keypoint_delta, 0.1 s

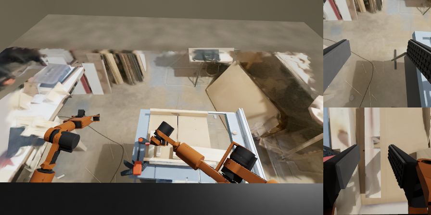R -6 910 428, 5 91 41, 99 1 -14, 40. L -387 709 494, -1 68 73, 100 0 1, 73. Base. Camera 987, 0 79 62, 100 0 0

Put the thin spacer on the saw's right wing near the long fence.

R499511498496500500505500499 L500500500 B500500500
